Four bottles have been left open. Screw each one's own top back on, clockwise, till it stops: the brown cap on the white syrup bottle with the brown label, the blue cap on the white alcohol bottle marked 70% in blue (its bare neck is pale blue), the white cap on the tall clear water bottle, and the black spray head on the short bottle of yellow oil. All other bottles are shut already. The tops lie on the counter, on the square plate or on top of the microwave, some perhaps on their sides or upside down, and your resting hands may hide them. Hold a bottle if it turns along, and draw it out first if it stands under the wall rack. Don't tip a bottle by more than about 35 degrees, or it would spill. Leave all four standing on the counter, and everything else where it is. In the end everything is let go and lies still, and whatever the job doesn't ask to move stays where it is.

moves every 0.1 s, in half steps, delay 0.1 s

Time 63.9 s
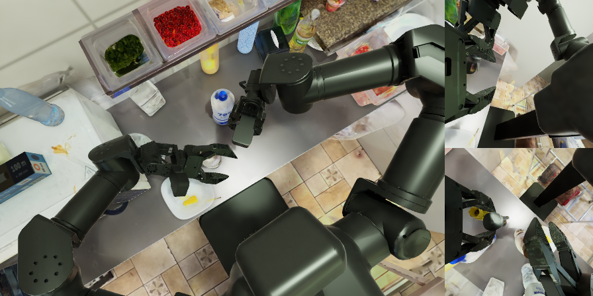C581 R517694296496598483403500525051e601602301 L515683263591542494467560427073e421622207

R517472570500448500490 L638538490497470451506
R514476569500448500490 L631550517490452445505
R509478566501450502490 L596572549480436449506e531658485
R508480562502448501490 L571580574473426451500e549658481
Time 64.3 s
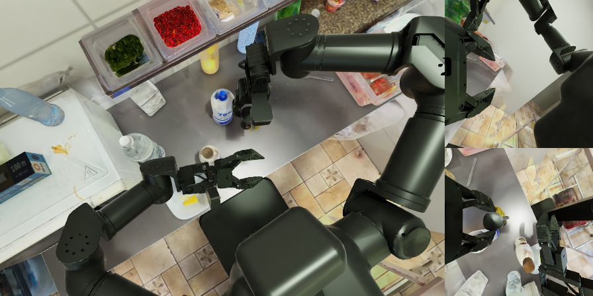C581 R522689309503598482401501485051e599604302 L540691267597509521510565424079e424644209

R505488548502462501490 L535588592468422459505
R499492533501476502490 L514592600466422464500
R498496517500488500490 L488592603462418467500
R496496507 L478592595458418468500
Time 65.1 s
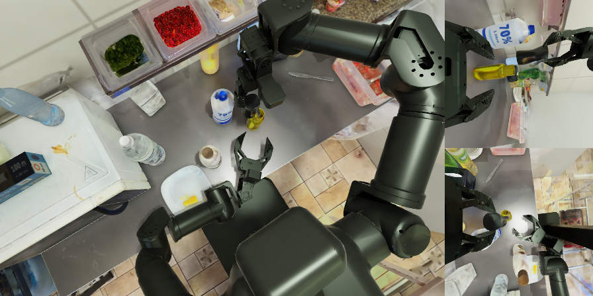C581 R524687317508598484408501460051e591607304 L535725306518513598598504482085e452686204

R497496503 L488520516488482493500
L499504504497494497500
hold
hold
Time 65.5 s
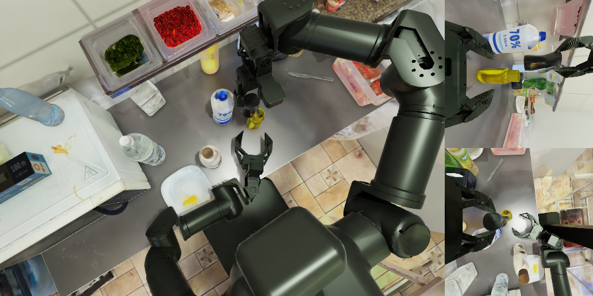C581 R523687318508598484408501460051e591607304 L533728308510518598599500489085e457689204

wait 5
L501502512
L504504522
L505506542
L505510559
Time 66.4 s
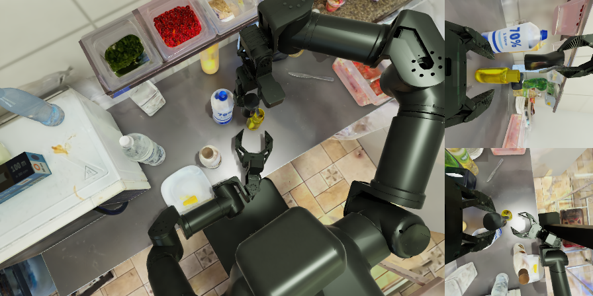C581 R523687318508598484408501460051e591607304 L534729311510518598599499490085e459689205

L503506559
L501504549
L500502531
L499500519
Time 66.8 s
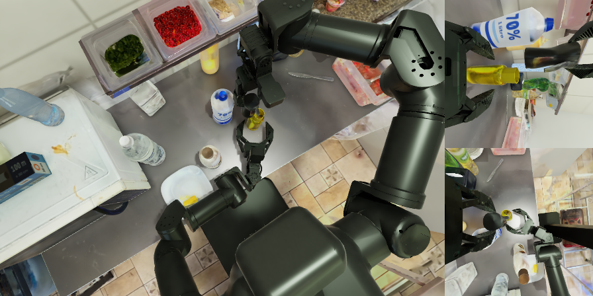C581 R523687318508598484408501460051e591607304 L535731321510518598599499490085e464689209

L498500509501500502485e507506494
L500498506501500502485e504508491
L498504501500500500473
L500502500500500500480
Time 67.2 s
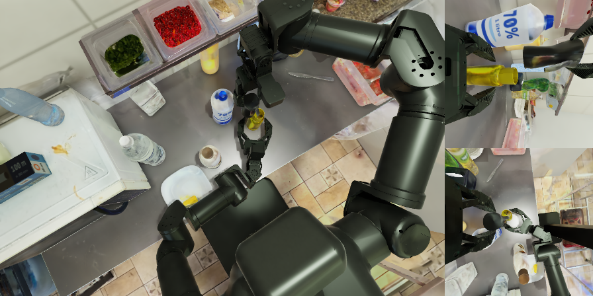C581 R523687318508598484408501460051e591607304 L535731323510517598600500490072e466690209

L498502501500500500487
L498502501498500501495
hold
hold
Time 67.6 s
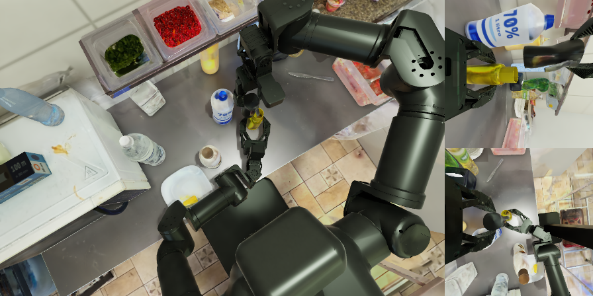C581 R523687318508598484408501460051e591607304 L535731323510517598600500490060e466690209

hold
L498502501500500500506
R510504499
R518506499 L500500500
R539510498
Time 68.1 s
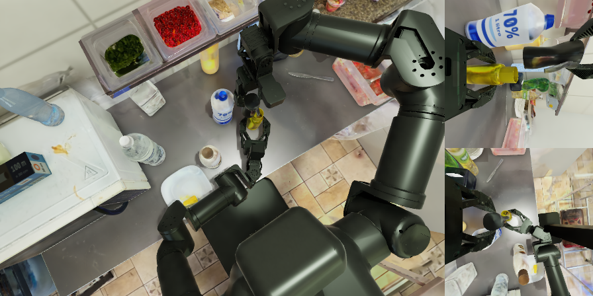C581 R524687318508598484408501460051e592607304 L535731323510518598599500490060e466690209

R553514498
R549522499
R539528498
R522530496
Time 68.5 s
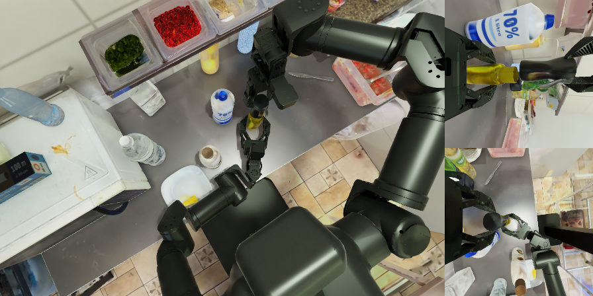C581 R532690318507599485408500460051e599609303 L535731323510518598599500490060e466690209

R512532497
R505534497
R505534497
R505532497
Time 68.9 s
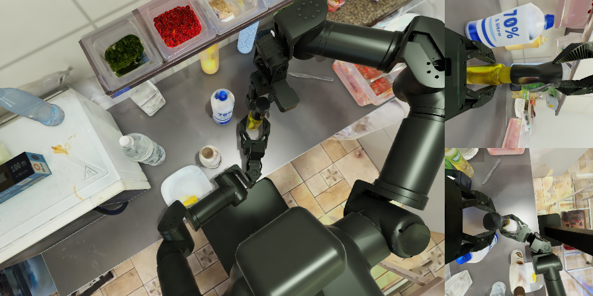C581 R533695318507599484408500460051e600611303 L535731323510518598599500490060e466690209

R504532499
R504526499
R503518497
R504510499
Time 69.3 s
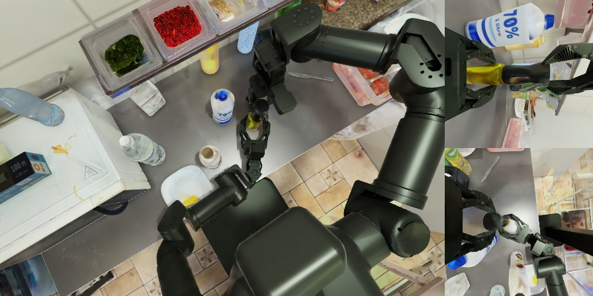C581 R533699318507599484409500460051e600612303 L535731323510518598599500490060e466690209

R504508499
R504506499
R504506499
R504504499
R504504499
R504504499
R504502499
hold
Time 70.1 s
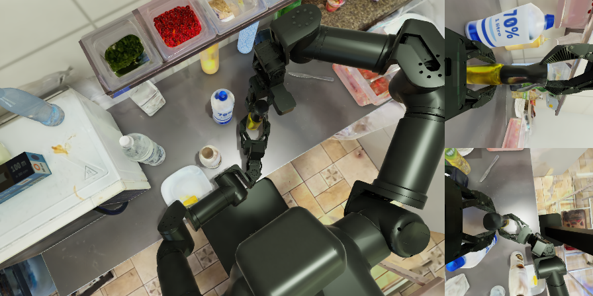C581 R534700317507598484408500460051e600613303 L535731323510518598599500490060e466690209

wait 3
R501504502500506500490
R501506502500510500490
R501504502500530500490
R501502502500548500490
R502500499501556502490
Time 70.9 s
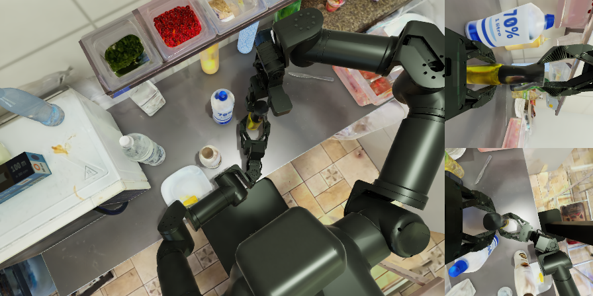C581 R534702317505598483403501475051e603613303 L535731323510518598599500490060e466690209

R502498499501554502490
R502496499501554502490
R500496500500556500490
R500498500500556500490
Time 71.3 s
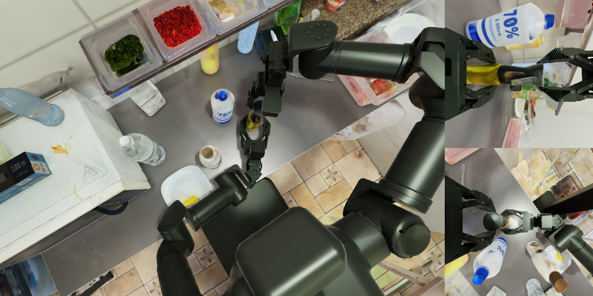C581 R534702317498598482401500516051e611612300 L535731323510518598599500490060e466690209

R500498500500554500490
R500496500501556502490
R500496500502556501490
R500496500502554499490
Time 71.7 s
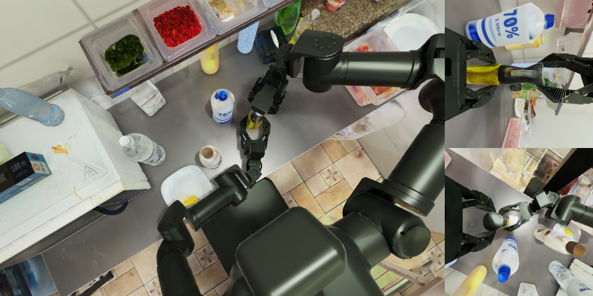C581 R534702318490598485419500559051e616612298 L535731323510518598599500490060e466690209

R501496502500554500490
R499496502501556502490
R498498501501556502490
R498498499500554500490
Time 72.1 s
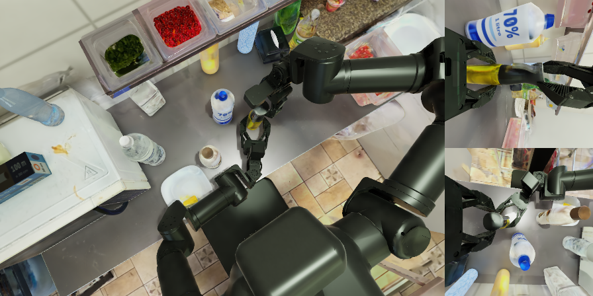C581 R534702318485598490445500584051e617611297 L535731323510518598599500490060e466690209

R498498499500554500490
R495498497500554500490
R495498495498554501490
R495498497498554501490
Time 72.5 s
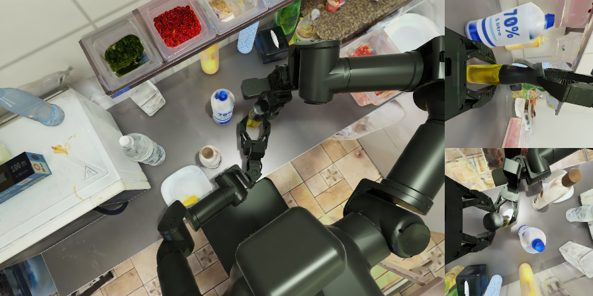C581 R534702318483598499488499599052e614613299 L535731323510518598599500490060e466690209

R495498497498554501490
R496498499498554501490
R496498499498556501490e496488499
R496498501498558501490e505478495
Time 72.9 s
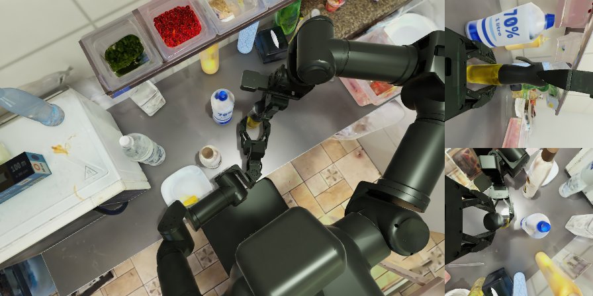C581 R534702318483598504522499598052e612616301 L535731323510518598599500490060e466690209

R503498505500558500490
R504498507500558500490
R503498505500558500490
R503498503500556500490
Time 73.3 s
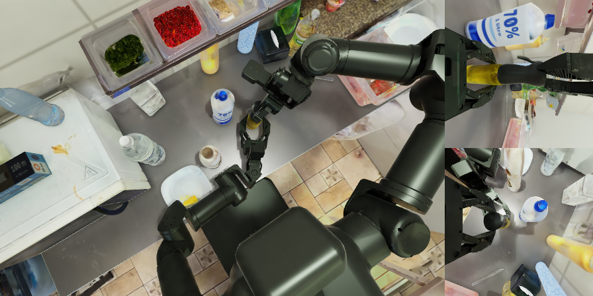C581 R534702318486598510560501580052e614614299 L535731323510518598599500490060e466690209

R502498501500556500490
R502498501500556500490
R502498499500556500490
R502498499500556500490
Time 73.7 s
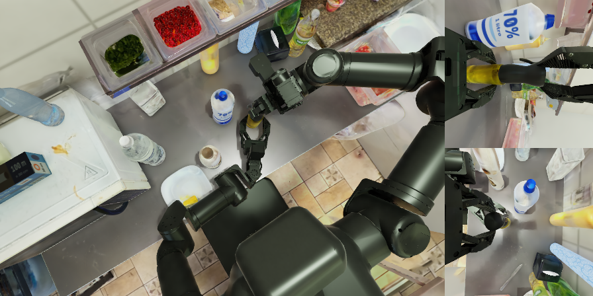C581 R534702318492598515590501544052e618615298 L535731323510518598599500490060e466690209

R501500498500554500490
R501500498500554500490
R501500496499554498490
R501498496499540498490
